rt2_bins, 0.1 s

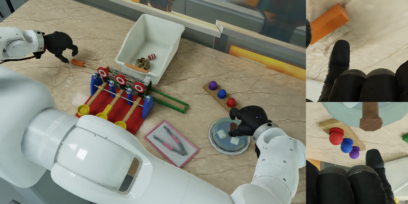R 436 -414 106, -2 51 -86, -98 -19 -9, 46, tips -35 -115 198, -27 -173 193, -18 -125 116, -7 -127 104, 11 -118 94. L 490 310 48, -1 -39 -92, 100 -3 0, 33, tips -14 134 207, -11 168 192, -20 130 109, -8 128 98, 9 125 91. Camera -151 -400 964, 52 26 -81, 44 -90 0

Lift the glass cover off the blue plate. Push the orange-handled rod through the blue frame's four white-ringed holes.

0 129 129 127 128 128 128 129 128 128 128 128 128 128 128 128 128 128 128 128 128 128 128 129 128 127 128 128 128 156 128 128 128 128 128 128 128 128 128 128 128 128 128 128 128
